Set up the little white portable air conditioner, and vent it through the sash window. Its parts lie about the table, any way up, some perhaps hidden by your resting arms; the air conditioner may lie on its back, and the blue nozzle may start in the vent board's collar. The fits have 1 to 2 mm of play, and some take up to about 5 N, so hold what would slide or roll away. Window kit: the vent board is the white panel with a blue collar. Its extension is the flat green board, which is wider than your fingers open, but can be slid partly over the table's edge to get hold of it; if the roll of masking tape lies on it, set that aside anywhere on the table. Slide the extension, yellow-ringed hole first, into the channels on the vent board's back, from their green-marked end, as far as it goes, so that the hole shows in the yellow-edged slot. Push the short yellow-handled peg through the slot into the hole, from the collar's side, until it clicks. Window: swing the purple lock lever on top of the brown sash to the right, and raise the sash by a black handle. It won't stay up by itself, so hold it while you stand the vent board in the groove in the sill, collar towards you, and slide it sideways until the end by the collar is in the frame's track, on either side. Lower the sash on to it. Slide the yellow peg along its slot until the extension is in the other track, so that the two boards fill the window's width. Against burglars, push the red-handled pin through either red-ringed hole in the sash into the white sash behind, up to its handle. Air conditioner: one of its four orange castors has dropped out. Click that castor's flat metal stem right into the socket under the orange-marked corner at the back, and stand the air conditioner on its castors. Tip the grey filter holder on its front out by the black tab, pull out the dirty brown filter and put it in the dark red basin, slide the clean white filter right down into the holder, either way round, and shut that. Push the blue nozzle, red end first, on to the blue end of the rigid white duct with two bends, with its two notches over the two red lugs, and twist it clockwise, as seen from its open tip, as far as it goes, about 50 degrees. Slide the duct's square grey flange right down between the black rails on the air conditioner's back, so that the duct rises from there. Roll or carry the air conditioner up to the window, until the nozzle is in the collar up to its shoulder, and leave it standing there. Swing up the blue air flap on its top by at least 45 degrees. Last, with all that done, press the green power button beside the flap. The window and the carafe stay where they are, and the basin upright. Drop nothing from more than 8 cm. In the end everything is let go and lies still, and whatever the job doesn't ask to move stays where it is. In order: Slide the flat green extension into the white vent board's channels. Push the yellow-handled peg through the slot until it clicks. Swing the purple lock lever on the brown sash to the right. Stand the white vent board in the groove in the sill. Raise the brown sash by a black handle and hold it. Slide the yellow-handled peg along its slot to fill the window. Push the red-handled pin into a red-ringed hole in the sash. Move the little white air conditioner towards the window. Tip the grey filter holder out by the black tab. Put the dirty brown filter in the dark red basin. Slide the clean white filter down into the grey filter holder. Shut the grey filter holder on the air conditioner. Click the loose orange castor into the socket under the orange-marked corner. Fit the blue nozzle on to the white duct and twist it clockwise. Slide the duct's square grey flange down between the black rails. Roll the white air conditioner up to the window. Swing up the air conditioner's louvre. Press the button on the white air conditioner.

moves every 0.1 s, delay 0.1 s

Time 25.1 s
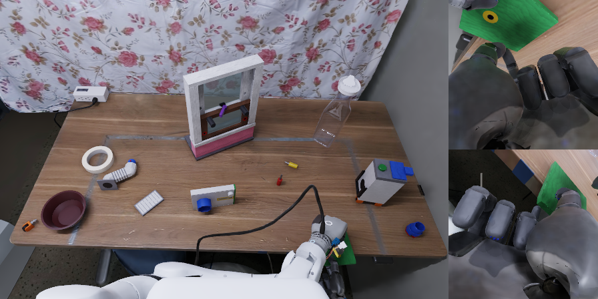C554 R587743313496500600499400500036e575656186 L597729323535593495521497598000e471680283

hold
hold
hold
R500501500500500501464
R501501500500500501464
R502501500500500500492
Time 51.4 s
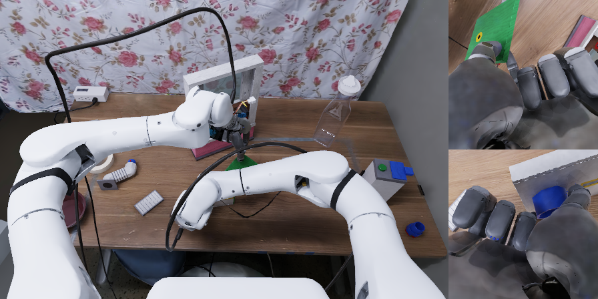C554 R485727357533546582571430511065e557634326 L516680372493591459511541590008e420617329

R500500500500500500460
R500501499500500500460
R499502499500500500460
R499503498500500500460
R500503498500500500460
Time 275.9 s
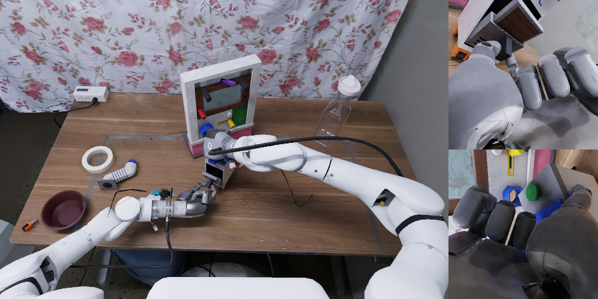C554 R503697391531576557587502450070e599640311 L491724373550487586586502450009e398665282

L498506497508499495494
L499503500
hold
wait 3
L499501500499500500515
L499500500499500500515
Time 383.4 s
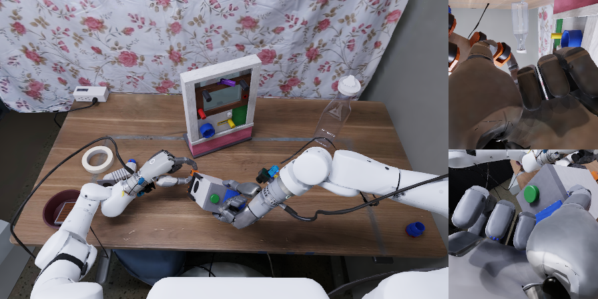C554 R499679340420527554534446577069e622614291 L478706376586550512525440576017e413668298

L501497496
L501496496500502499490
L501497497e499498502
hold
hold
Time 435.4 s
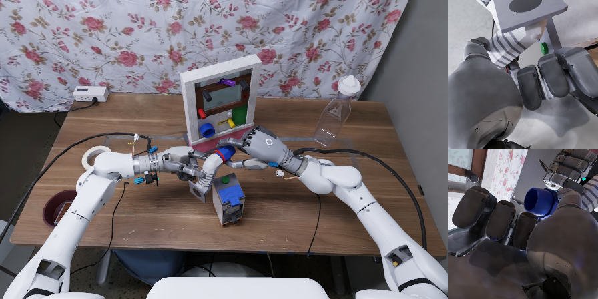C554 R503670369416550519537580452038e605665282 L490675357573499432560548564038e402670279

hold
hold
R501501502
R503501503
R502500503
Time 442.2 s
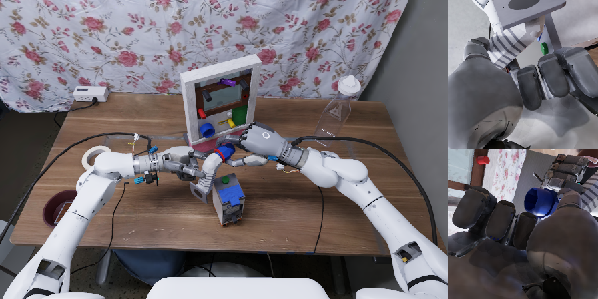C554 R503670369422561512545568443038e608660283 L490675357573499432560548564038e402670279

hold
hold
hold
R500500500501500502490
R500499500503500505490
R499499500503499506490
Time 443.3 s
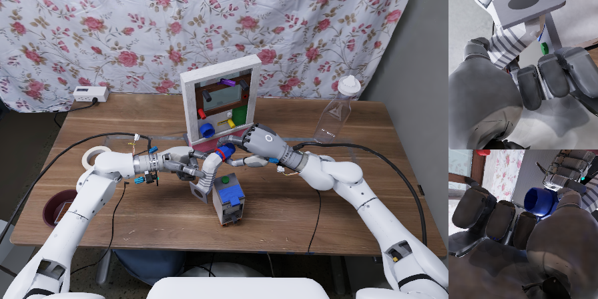C554 R503670370416552514538576447038e605664284 L490675357573499432560548564038e402670279

R499497500
R499497500
R499497500
R499497500
R500498500
R500498500
R498498498
R496498496
R494499493500499500490
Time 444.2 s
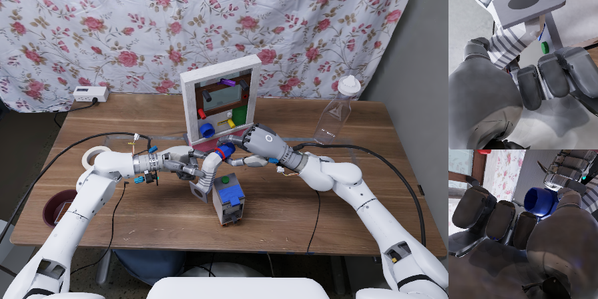C554 R503669370416551515537577448038e604664284 L490675357573499432560548564038e402670279

R500500500500500500490
R500500500 L502501499
L502501499
L501502499
R501501500 L501502499
R502501500 L501501499
L501501499
hold
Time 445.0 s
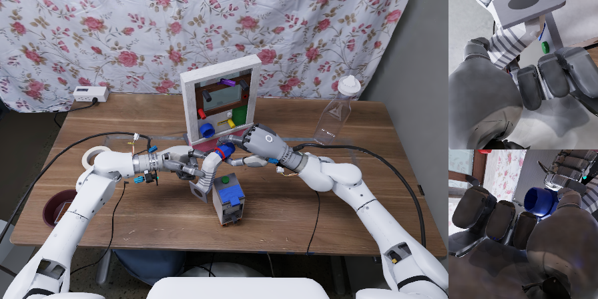C554 R503669370415551516537577448038e604664284 L490675357573499432560548564038e402670279

hold
hold
R501501500
R502501499
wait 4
R501502500
R501504499
R501503500
R501503500
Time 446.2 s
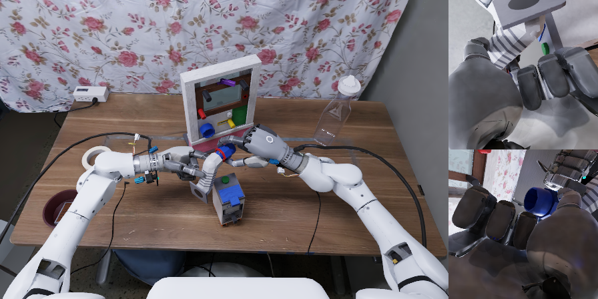C554 R504670370415551516536577448038e605664284 L491675357573499432560548564038e402670279

R501503500
R501503500
R501503500
R501503500
R500502500
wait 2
R498501498
R497501496
R496501495
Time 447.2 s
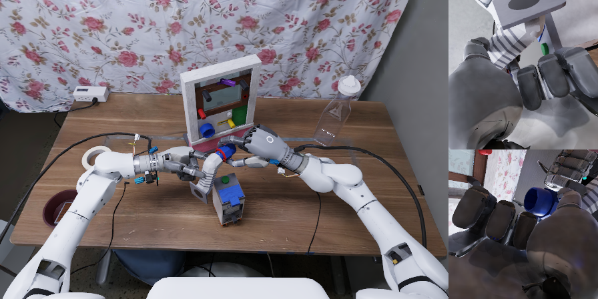C554 R504670370415551516536577448038e605664283 L490675357573499432560548564038e402670279

R495501494
R494500493
R500500500500500500490
hold
hold
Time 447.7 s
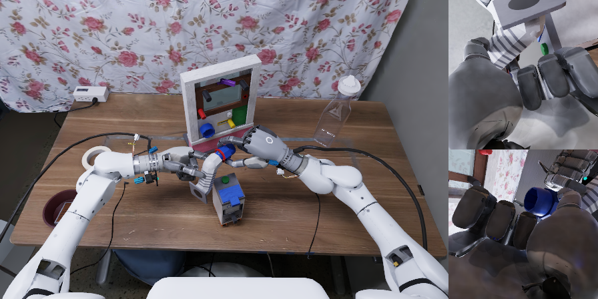C554 R504670370416551517536577447038e605665282 L490675357573499432560548564038e402670279

R498500499
R498500498
R498500499501499499490
R498500499501497498490
R499500499502496497490
R499500500502496497490
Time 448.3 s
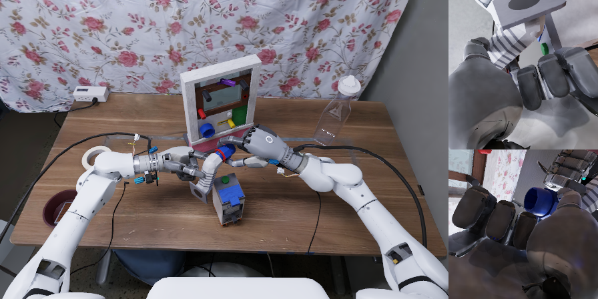C554 R503670370416552516538577449038e605664284 L490675357573499432560548564038e402670279

R499500500502496497490
R499500500502496498490
R499500501502496498490
R500500501502496497490
R500500501501498498490
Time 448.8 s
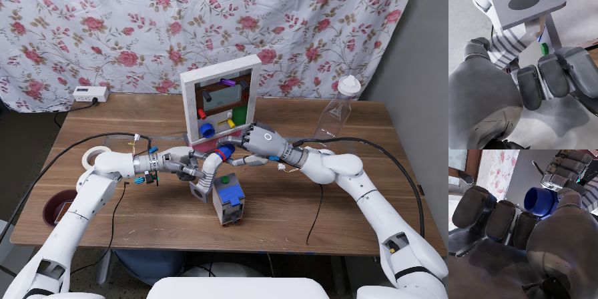C554 R503670370417555512545577455038e603662289 L490675357573499432560548564038e402670279

hold
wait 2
R499501499
R498501498
R497501496
R497500496
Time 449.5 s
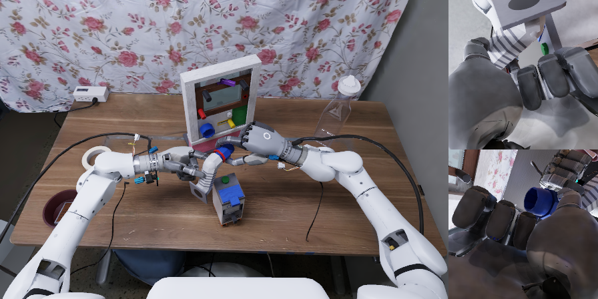C554 R503669370418556512546577455038e603661290 L490675357573499432560548564038e402670279

R497500494
R498499492
R498500492
R498500493
R498500494
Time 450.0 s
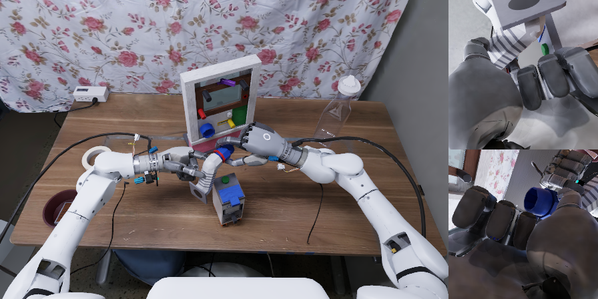C554 R503669369418556513545577455038e604661288 L490675356573499431560548564038e402670279

R498500494
R498500494
R498500494
R498500495
R498500495
R497500494
R496500493
R496500493
R496500494499499499490
R497500496
R498500496
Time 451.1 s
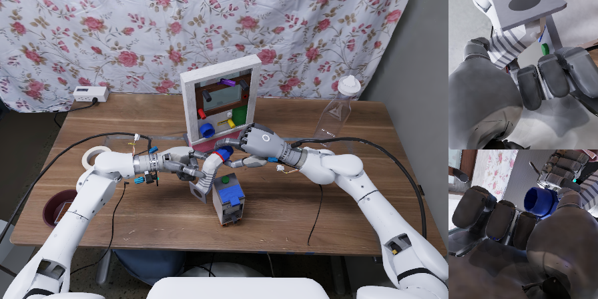C554 R502669368418557512546576454038e605661288 L490675356573499431560548564038e402670279

R498500496
R498500496
R498500496
R498500496
R498500496
R498500496
R498500496497499497490
R498500496494499493490
R498499496491499488490
R498499496489498485490
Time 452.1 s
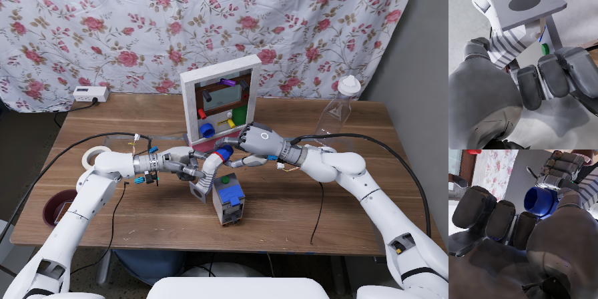C554 R502669368422562508551569449038e606659288 L490675356573499431560548564038e402670279

R498499495489498484490
R499499496489499485490
R499499496489499485490
R498499497488498485490
R498498497488498484490
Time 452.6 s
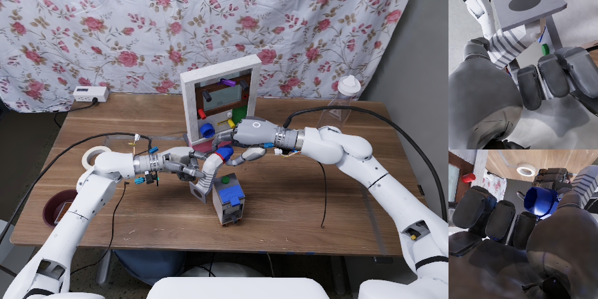C554 R502669367441580491565541436038e611649292 L491675356573499431561548563038e402670279

R498497497489499484490
R498497498490499486490
R497497498490499487490
R497497498491499488490
R497497498492499490490
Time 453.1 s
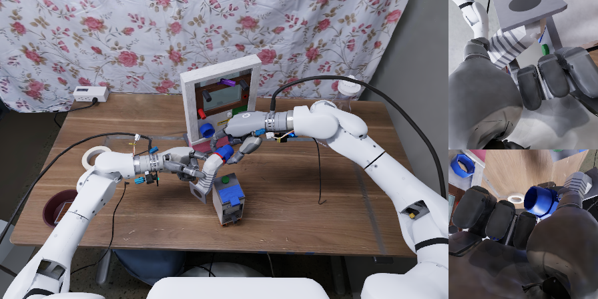C554 R503669367462589473572510431038e609642300 L491675356573499431561548563038e402670279

R497497498493499492490
R497497498494499493490
R497498498494499494490
R497498498495499494490
R500500500500500500490 L500502502
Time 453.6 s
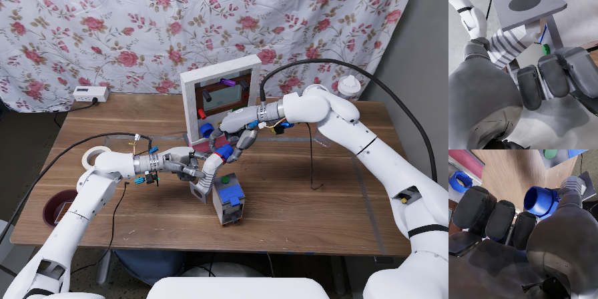C554 R503668367475589463572492431038e605638306 L491675356572499431561548563038e402670279

R500500500500500500490 L500502502
L499502502
hold
L499501502
hold
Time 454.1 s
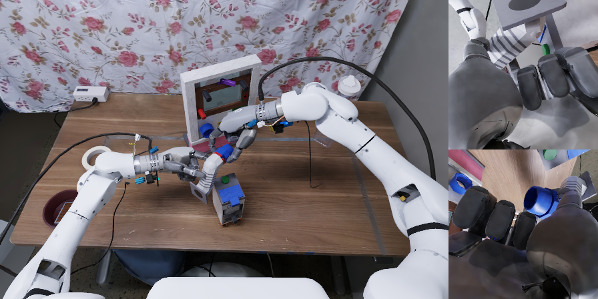C554 R503669367476589463572491431038e605637307 L491675356573499431561548563038e402670279

R500500499499500500519
R501500499499500500519
R501500498500500500517
hold
hold
R502500501
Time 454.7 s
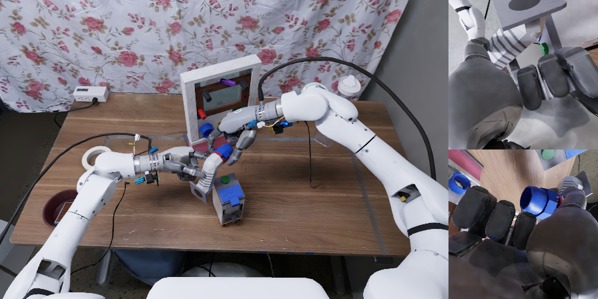C554 R502668366476589462573491432051e605637307 L491675357573499432560548564038e402670279

R502500502
R502500502
R502500501
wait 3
R501494505 L485503499500495500490
R501487509 L471506499500490501490
R503484513 L462509498500487501490
R504480513500499499500 L462510497500487501490
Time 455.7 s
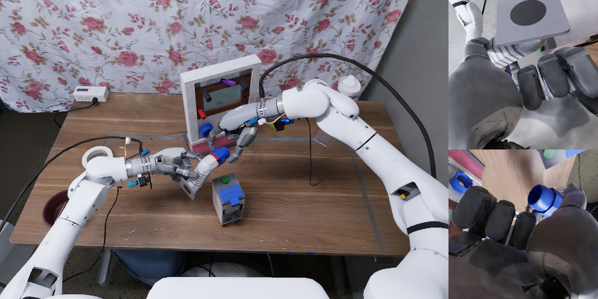C554 R503666368476589462572490432052e604636308 L484676357579500438554548569038e399670273

R504477511 L462511496499487501490
R503476511 L464511495499488502490
R506491508501494495500 L466513498499486502490
R509506504501489491500e482481519 L468513501500483501490
R508516502500487489500e479479521 L480514505500481501490
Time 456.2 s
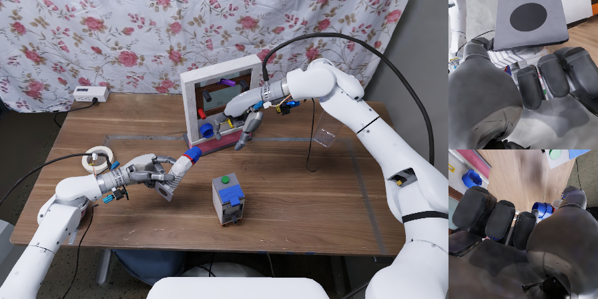C554 R508660372483590461576486436052e600631314 L466680358591502459535548580038e393667257

R510520502500487487500 L492514509499481501490
R509520502501487487500 L503513510499483501490
R508520501501487488500 L507513512499483501490
R503511501500492493500e483482511 L518511515500484500490
R498503501500497498500e495481505 L527510517500485500490
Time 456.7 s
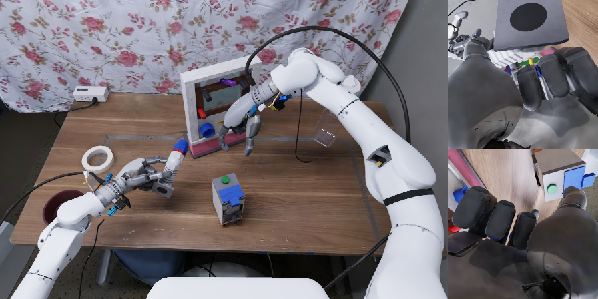C554 R513670372510591460583470453052e589624322 L462686367600505492504549587038e395669244

L525506508499492499490e510508497
L528504507499495499490
L530505514500492500490
Re502485501 L537504516500492500490
Re502481501 L539503515500492499490
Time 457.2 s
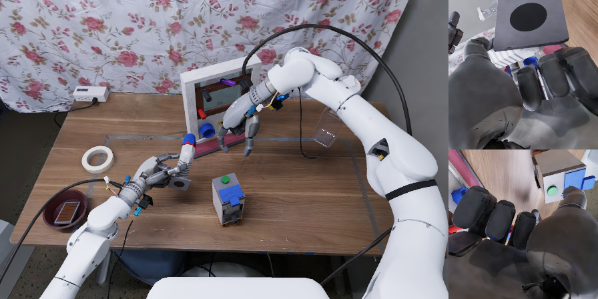C554 R512670372511591460584470455052e588620323 L473690375599507512487549586038e402675243

R504501501 L538503516501492499490
L537503514501493499490
L527501508500496499490
Re501486500 L523501505500497499490
Re500484500 L521502504500496500490
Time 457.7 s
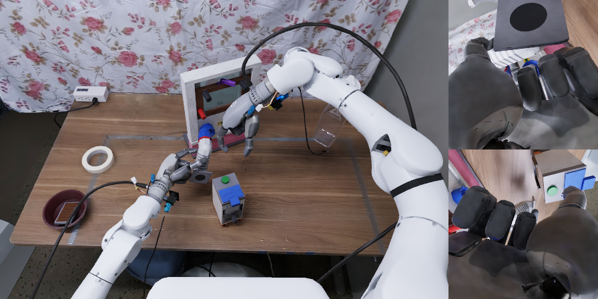C554 R512670372512591460584470455052e589616323 L486692382597507525475548584038e412682247

R503501501 L523503503500497499490
L520502501500498499490
L513500501
L509501496
Re499488500 L507502493
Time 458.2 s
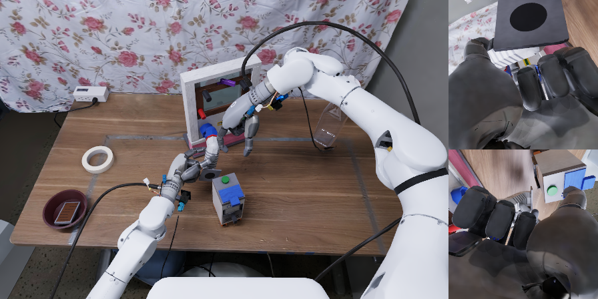C554 R513670373512591461584469455052e589613323 L493693384595507529471548583038e418685248

Re499487500 L507502491
R503500501 L507502490500500500490
L507501490
L507501490
L506501493
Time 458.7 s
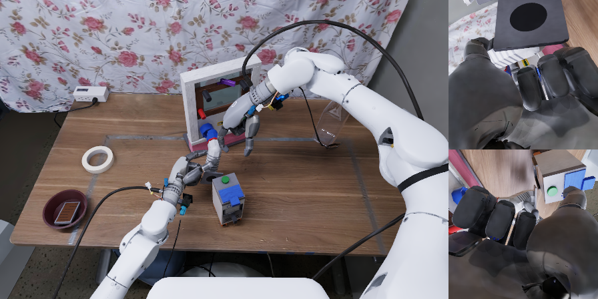C554 R513670373512591461583469454052e589610324 L494694381595507530470548583038e418685247

L504500496
L504500497
L503500497
L503500497
L503500498
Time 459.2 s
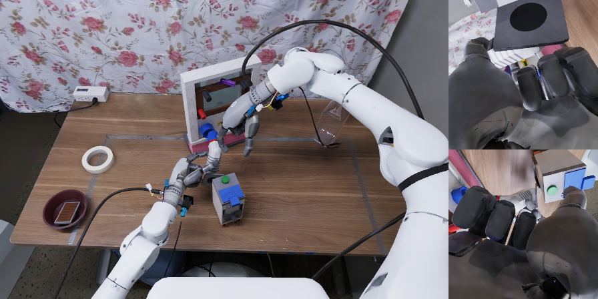C554 R513670373512591461584469455052e589610324 L495694380595507530470548583038e418685246

L503499498
L502499499
hold
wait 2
L501500500502496494490
L502500501505492488490
